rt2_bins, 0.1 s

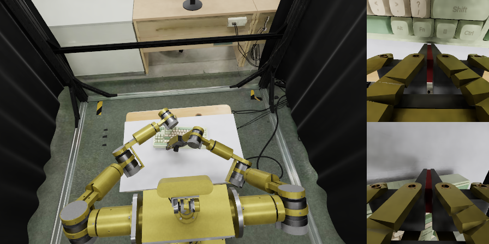R 467 91 46, 13 53 -84, -4 85 53, 0. L 644 52 49, 33 -9 -94, 7 99 -7, 0. Camera -102 0 1312, 51 -2 -86, -7 -100 -2

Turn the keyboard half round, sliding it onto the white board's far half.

0 138 134 128 130 128 111 255 133 122 128 127 123 111 255
